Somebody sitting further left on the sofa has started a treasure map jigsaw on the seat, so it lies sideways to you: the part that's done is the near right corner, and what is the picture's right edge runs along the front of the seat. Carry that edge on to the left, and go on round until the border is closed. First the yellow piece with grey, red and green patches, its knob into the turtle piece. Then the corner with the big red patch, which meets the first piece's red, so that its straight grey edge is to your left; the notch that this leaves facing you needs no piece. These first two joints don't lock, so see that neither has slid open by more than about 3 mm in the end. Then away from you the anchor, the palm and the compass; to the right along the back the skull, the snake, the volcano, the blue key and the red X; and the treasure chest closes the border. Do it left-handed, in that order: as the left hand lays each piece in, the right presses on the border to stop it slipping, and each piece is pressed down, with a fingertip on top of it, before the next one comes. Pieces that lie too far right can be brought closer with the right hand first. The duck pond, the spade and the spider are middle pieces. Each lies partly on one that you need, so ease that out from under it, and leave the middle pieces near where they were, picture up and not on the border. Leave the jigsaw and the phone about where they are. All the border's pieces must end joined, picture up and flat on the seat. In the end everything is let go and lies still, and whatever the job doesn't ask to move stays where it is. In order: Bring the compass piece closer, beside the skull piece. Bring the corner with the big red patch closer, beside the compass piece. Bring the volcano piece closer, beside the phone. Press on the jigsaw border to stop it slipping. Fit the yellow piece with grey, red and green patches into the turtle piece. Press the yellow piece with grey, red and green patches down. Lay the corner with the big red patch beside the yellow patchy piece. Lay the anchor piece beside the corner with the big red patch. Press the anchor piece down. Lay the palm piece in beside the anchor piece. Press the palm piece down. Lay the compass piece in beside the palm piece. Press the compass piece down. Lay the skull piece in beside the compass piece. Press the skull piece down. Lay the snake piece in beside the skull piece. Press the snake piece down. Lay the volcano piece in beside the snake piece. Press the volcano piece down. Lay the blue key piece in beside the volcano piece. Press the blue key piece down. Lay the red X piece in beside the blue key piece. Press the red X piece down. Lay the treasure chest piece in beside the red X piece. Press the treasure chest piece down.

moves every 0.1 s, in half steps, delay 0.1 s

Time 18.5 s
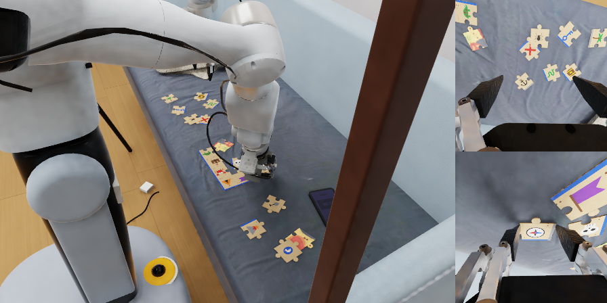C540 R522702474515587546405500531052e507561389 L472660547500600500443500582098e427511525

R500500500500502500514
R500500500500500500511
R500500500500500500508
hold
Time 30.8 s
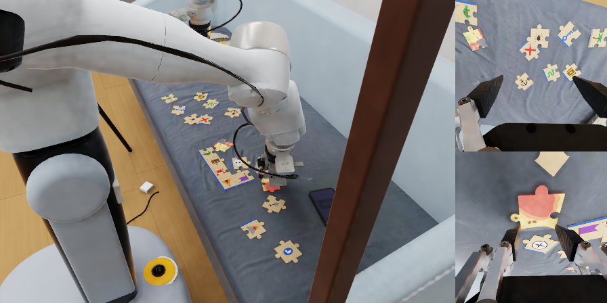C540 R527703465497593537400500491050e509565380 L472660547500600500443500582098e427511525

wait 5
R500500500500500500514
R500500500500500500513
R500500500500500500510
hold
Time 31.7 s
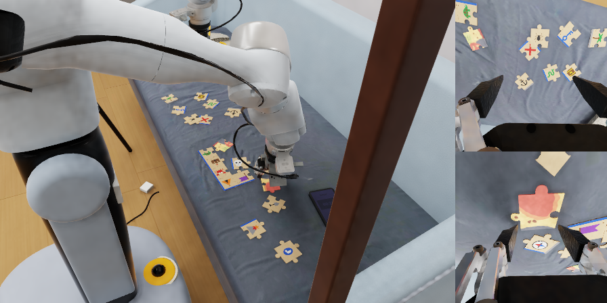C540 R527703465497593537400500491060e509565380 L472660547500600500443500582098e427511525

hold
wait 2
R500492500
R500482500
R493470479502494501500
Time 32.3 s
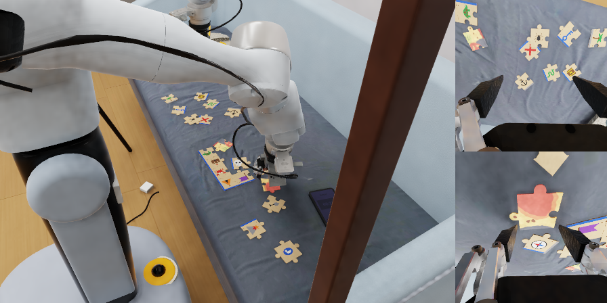C540 R527702465497593537400500491061e509564379 L472660547500600500443500582098e427511525

R487460458501488503500
R482472436501482503500e531470433
R479484430504480502500e523480429
R474492430505484504500
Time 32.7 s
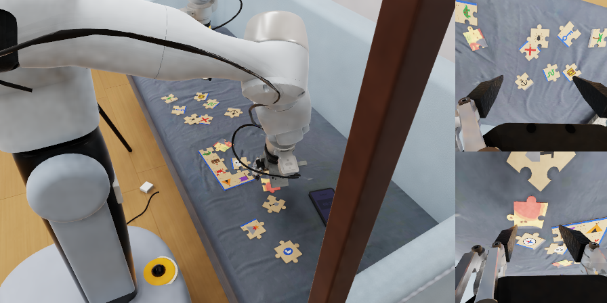C540 R524696457492592538402500480061e514559371 L472660547500600500443500582098e427511525

R472494429503482504500
R475496428504480502500
R476500426504480502500
R476502426503482504500
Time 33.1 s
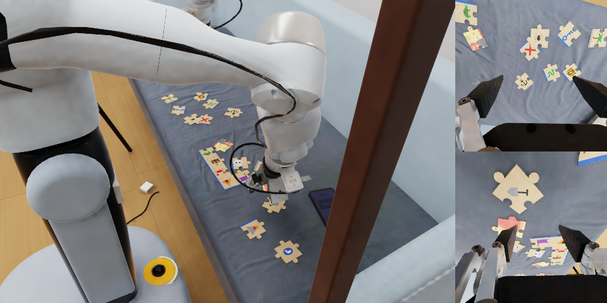C540 R518695443485591540406499467061e517555360 L472660547500600500443500582098e427511525

R478502427505482504500
R479502434504484502500
R488502452502490501500
R488506465502492501500
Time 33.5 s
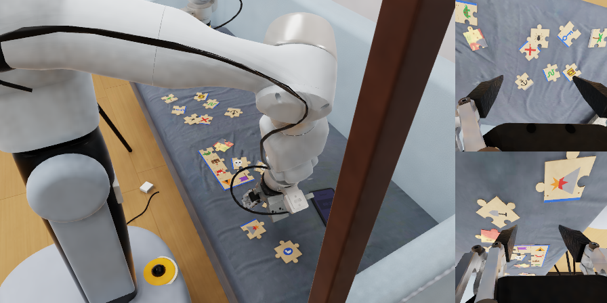C540 R513696431479589540410499456061e518553353 L472660547500600500443500582098e427511525

R492510470502492501500
R491512469502494501500
R493512472502496501500
R496510476502496501500
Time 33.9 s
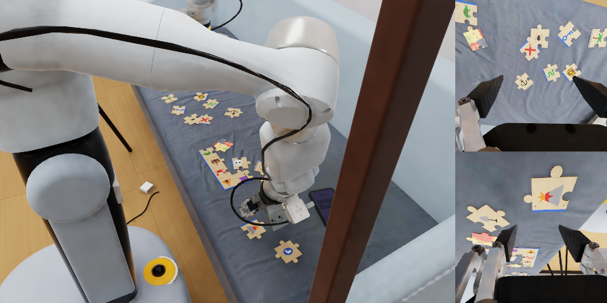C540 R511697426476588541413500451061e518553350 L472660547500600500443500582098e427511525

R496510480
R497508483500496500500
R497508483
R497508483500496500500
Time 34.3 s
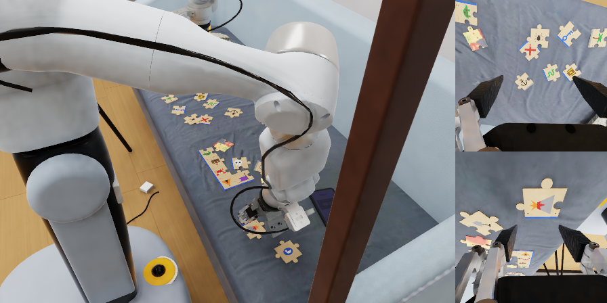C540 R510699423475587541415500448061e518554349 L472660547500600500443500582098e427511525

R499508484
R501504489
R503502495
hold
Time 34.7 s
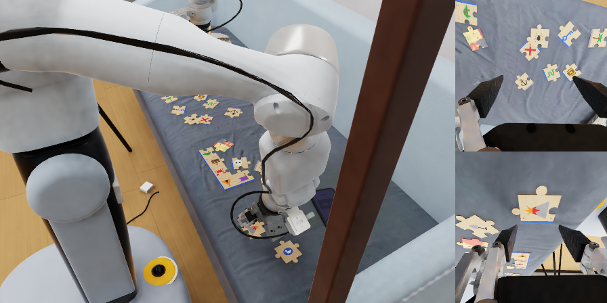C540 R509700421474587541415500447061e518554348 L472660547500600500443500582098e427511525

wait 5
R500506500
R500512500
R499516502
R498514504
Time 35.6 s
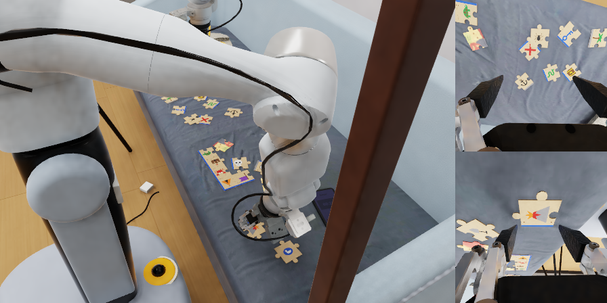C540 R510701420474588541415500447061e517555348 L472660547500600500443500582098e427511525

R498510504
R498504504
R497500505
R498500504
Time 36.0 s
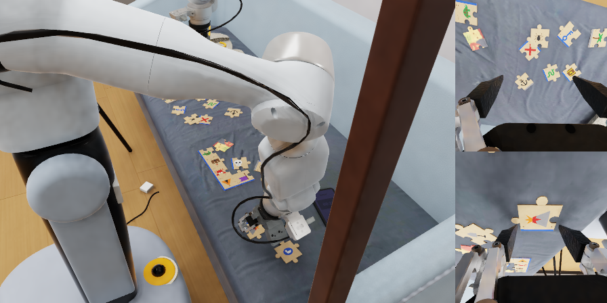C540 R510703420474588541415500447061e517557349 L472660547500600500443500582098e427511525

R498500504
hold
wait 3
R500500500500500500478
R500500500500500500478
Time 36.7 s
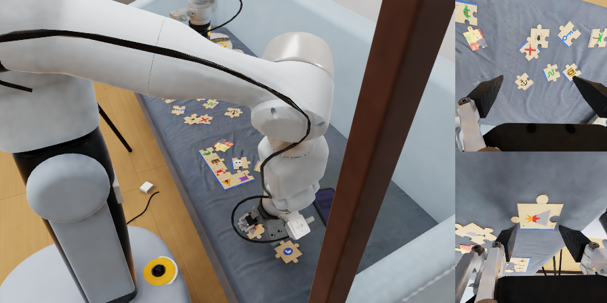C540 R510703420474587541415500447059e517557349 L472660547500600500443500582098e427511525

R500500500500500500484
R499500497500500500490
R499500497500500500490
R499502497500500500490
R511480510498508499490
R520458523496514498490
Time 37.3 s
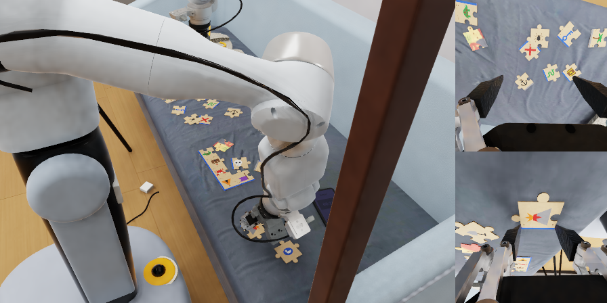C540 R510703421475588541415500448050e517556349 L472660547500600500443500582098e427511525

R538452545498522499490
R551462560499530497490
R541478549499524497490
R537484551500522500490
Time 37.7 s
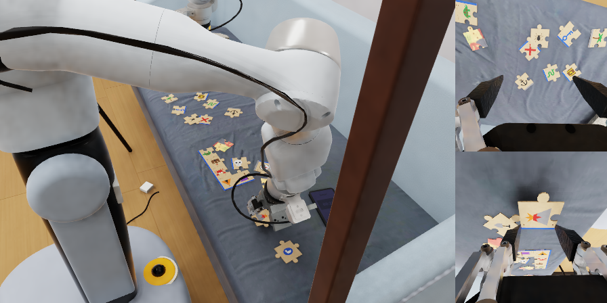C540 R517696427482589542407499463050e518553349 L472660547500600500443500582098e427511525

R548490557498530499490
R543492550499524497490
R535494551501522498490
R545498553501530498490
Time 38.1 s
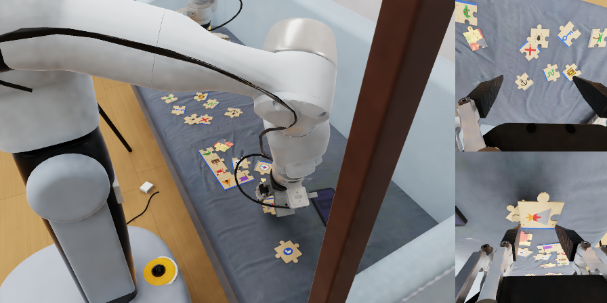C540 R525695436490590543402499480050e518554352 L472660547500600500443500582098e427511525

R539496548503524499490
R536496549503522499490
R547498554503530499490
R538496550504524497490
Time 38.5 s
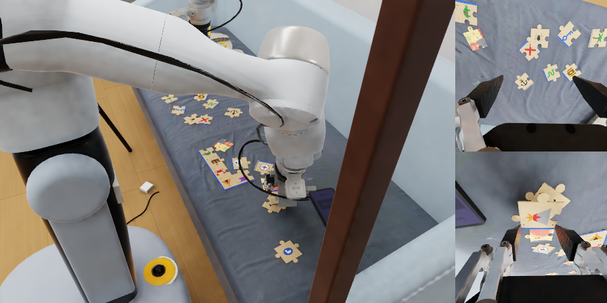C540 R533695445499590544400500499050e516558356 L472660547500600500443500582098e427511525

R537500547504522497490
R539506548504526500490
R539504548504524500490
R529512536504518500490
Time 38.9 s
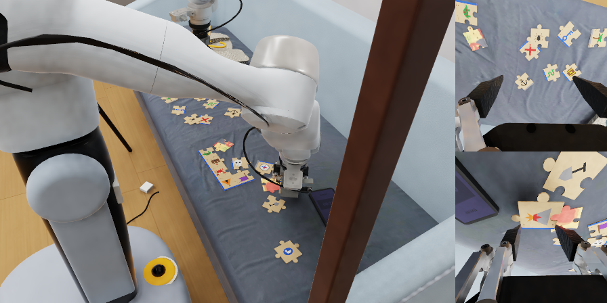C540 R541696454508589545401500517050e514563361 L472660547500600500443500582098e427511525

R523516527503512499490
R516518521503510499490
R515514519503510499490
R514510516503508499490
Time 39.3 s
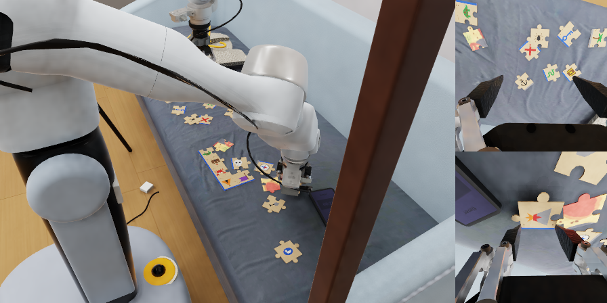C540 R544700458512588545403500526050e511568365 L472660547500600500443500582098e427511525

R513508515503506499490
R511506514
R509506513503506499490
R511504514503506499490
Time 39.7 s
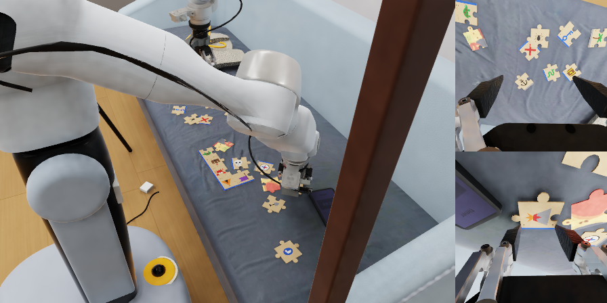C540 R546702460514588545404500529050e510571368 L472660547500600500443500582098e427511525

R507502512
R505498509e494512499
R504498506e496510494
R503498504
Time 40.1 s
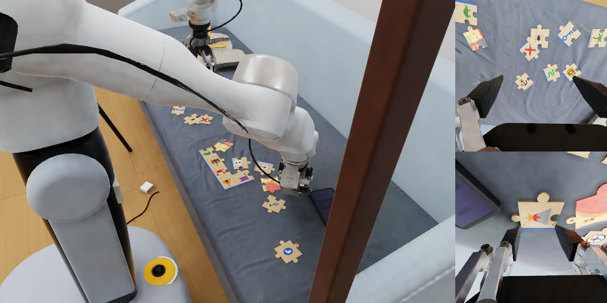C540 R547703462515588546405501531050e508573369 L472660547500600500443500582098e427511525

R504498500
R504498500
R504498500
R504498500
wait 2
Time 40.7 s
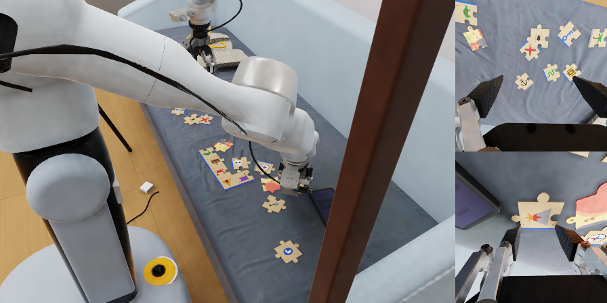C540 R547703461515588546405500531050e508573368 L472660547500600500443500582098e427511525

hold
hold
R499500502500500500514 L511514477500496500468
R499500502500500500511 L521530452500490500468
R499500502500500500508 L525538434500490500477
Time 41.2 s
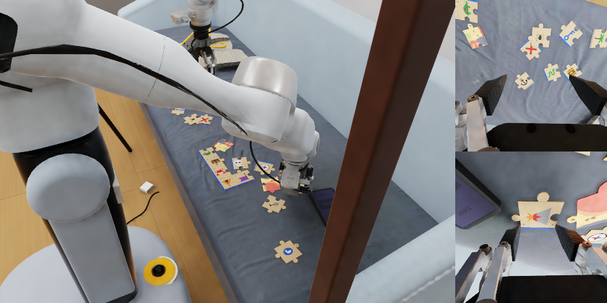C540 R548703462515587546405500531055e508573368 L474662545500600501440499580080e429512525

L515528452500494500494
R497494501 L514528453497494501500
R497488501 L518534449499490502500
R500484500 L525542439500488500500
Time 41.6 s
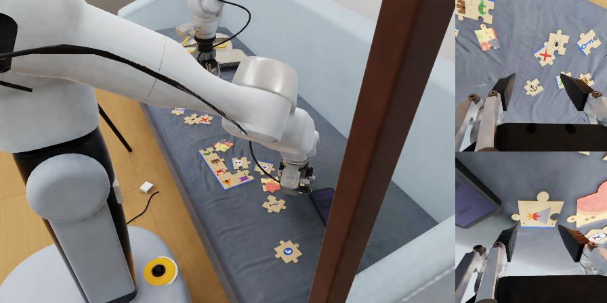C540 R547702462515587546405500531060e508573368 L478668535500600501435499576066e434515523

R503488499 L517528455500494500500
R487484498499504502500e505500476 L513532455499494502500
R470478499499506502500e508498466 L519538451500490500500
R458474504503506504500 L524546441498490499500
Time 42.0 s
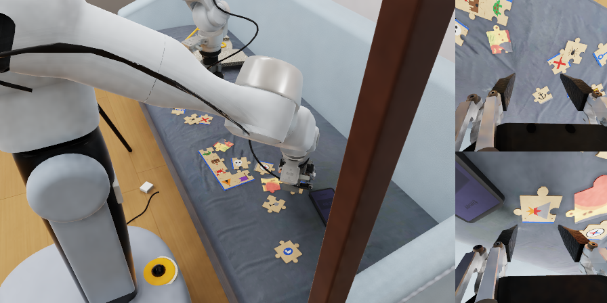C540 R547699461517588545406501533060e510572365 L482674526500600501430499571066e439520520

R466484501 L515532460500494500500
R462488500500506500460 L514534462500494500500
R448490497498510499460 L518544458500490500500
R423492503500510504460 L520554445499490502500
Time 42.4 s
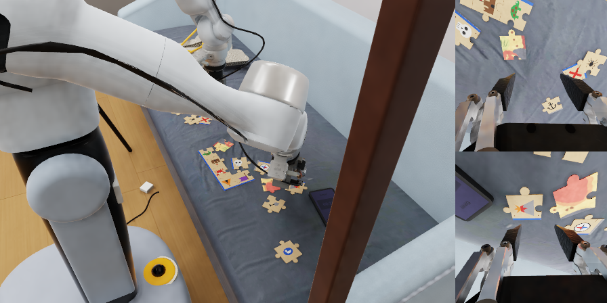C540 R541695461519588544407502538040e511571360 L486682517501600501425500567066e444527517

R442496501500506504470 L514538462
R447500499501506503482 L512542470500496500500e509544491
R442500496499510502495 L512554475500494500500e508558488
R423502498500510504500 L511568463498494499500
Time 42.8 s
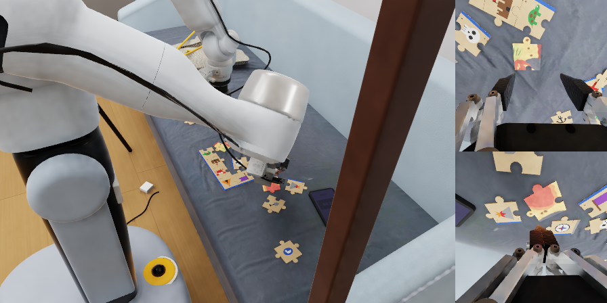C540 R531694461522588542410501543000e510573357 L489691510500600501422499563066e448535514

R444500502501506503500 L510546476
R445502500501508503500 L503520488
R435500497499512502500 L504502500
R420502499501510503500
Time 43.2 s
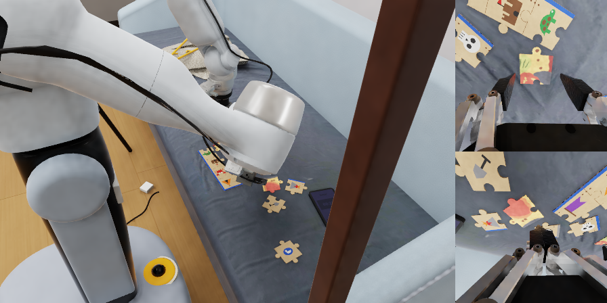C540 R520694460524588541413501550000e508576355 L490698506500600501421500562066e449543511

R417504502501510503500
R421506502501510503500
R424506505501508503500
R448504502501506503500
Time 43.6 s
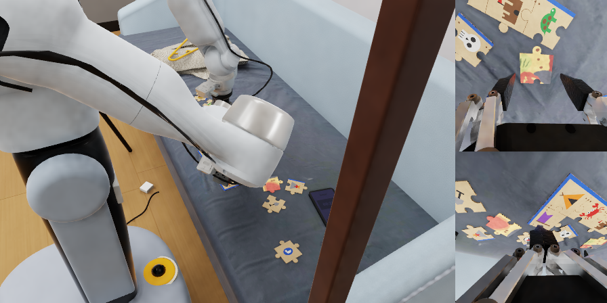C540 R507695460527588539418501557000e505582355 L490698507500600501421500561066e449543511

R459508502501504503500
R469514500499504502500
R466516501499504502500
R473514500
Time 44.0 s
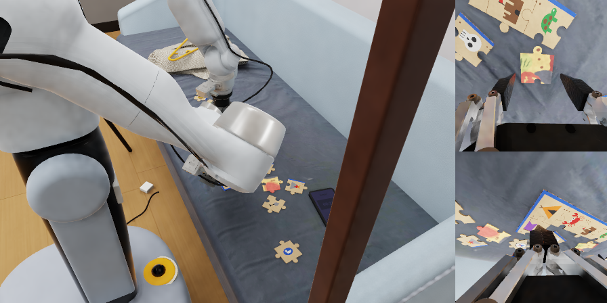C540 R500697460528588538419500559000e502585356 L490698506500600501421500561066e449543511

R479512498500504500500
R483510498
R480510499
R483510498500502500500
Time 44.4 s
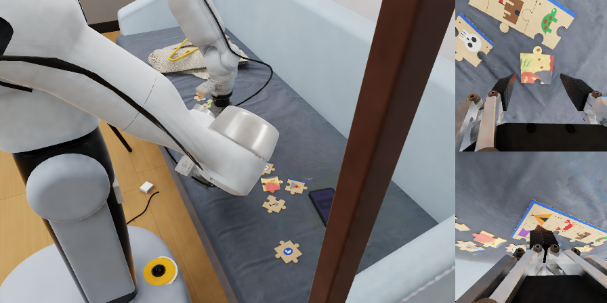C540 R496699460529588537421500561000e500588357 L490698506500600501421500561066e449543511

R484510497e485518495
R486508497e487516494
R492504498
hold
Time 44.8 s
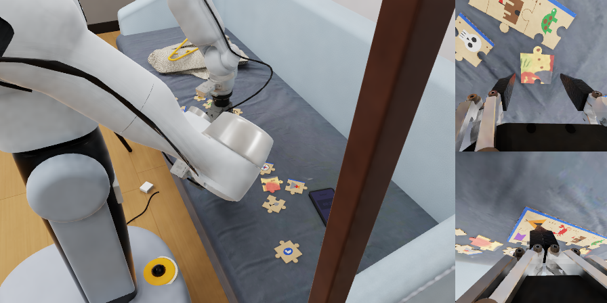C540 R494700460529588537421500562000e498590357 L490698506500600501421500561066e449543511

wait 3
R501506498 L500508500
R502508501 L500514500
R499508502 L499518497
R498506504 L501516498
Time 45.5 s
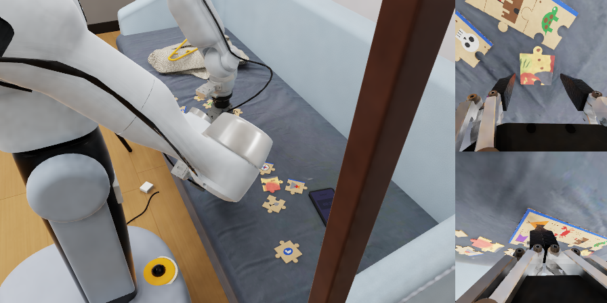C540 R494701460529588537422500562000e498590357 L490700507501600501421500561066e450545510

R498508504 L501516498499500502500
R499506502 L500510500
R497506501 L500504500
R496508500
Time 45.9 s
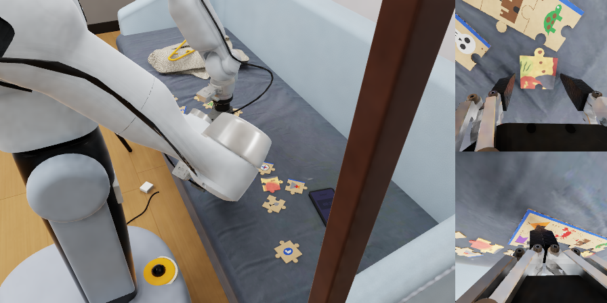C540 R495702460529588537422500562000e497591358 L490702506500600500421500561066e450547509

R496506500e492510494
R495504502e492508494
R496502500
R496502498
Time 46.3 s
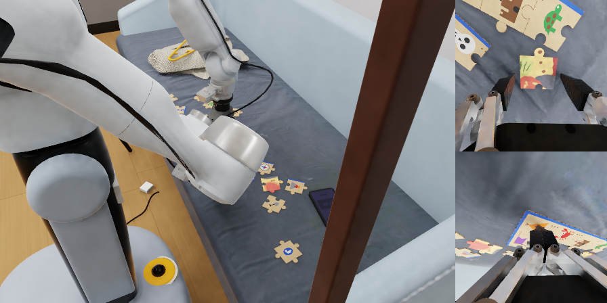C540 R494703461529588537421500562000e496592357 L490702506500600500421500561066e450547509

R496502498
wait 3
R498502499 L500500500502500501474
R500502500 L500500500502500501474
L496486500500490500482
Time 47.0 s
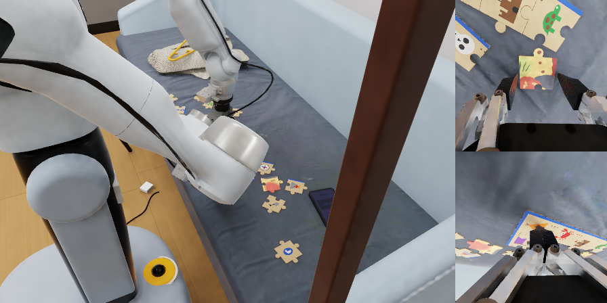C540 R494703461529588537421500562000e496592357 L490702506499600501421499561054e450547510

L490472502500480500491
L482470505501470498491
L478478505501462498491
L470488503499460502490
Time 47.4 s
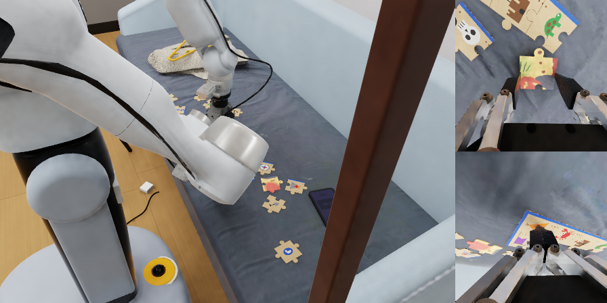C540 R494703461529588537421500562000e496592357 L488698506500600501412500547050e447544513

L471492504499460502490
Re493508492 L473496505500460500490e461504530
Re493508492 L471498504500460500490e459508529
L469502500498460499490
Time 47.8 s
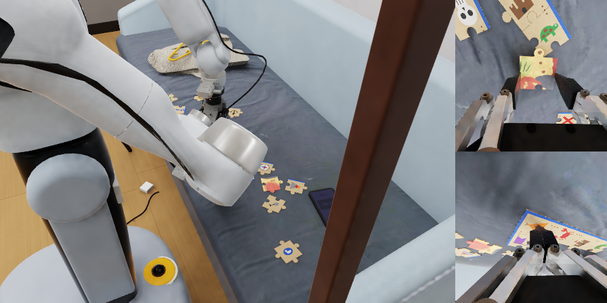C540 R494703461529588537421500562000e496592357 L483697508500600501402500520050e441543518

L469500500499460502490
L470500501499460502490
L473502500500460500490
L470504501500460500490
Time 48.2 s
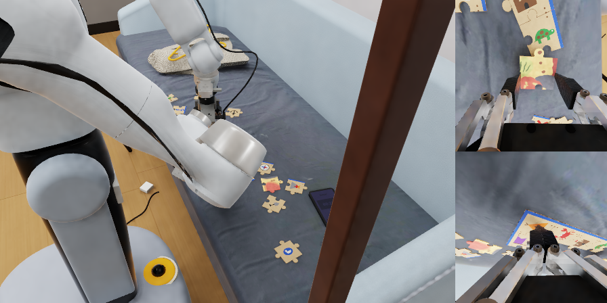C540 R494703461529588537421500562000e495593356 L477697508499600501400499490050e434545522

L471506499498464499490
L482504500498476499490
L486508502499484502490
L490510502500486500490
